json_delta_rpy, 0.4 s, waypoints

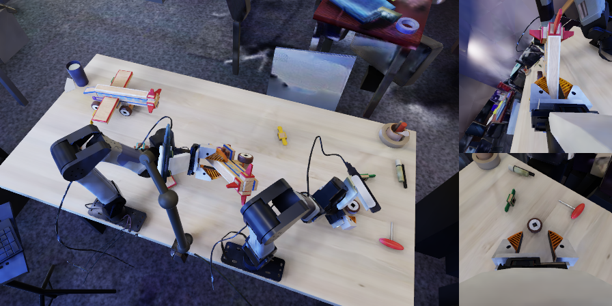R 268 -497 33, 45 -58 -67, -79 -62 0, 77. L 218 -70 177, 14 -99 -7, -64 -4 -77, 31. Camera -246 -248 1037, 51 17 -85, 32 -95 0

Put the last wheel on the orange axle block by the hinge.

{"right": {"position": {"x": 17.8, "y": -18.6, "z": -4.7}, "rotation": {"roll": -1.0, "pitch": -1.5, "yaw": -0.1}, "grip": 0.81}, "left": {"position": {"x": -0.7, "y": 0.1, "z": 1.9}, "rotation": {"roll": -0.3, "pitch": -0.3, "yaw": -0.2}, "grip": 0.00}}
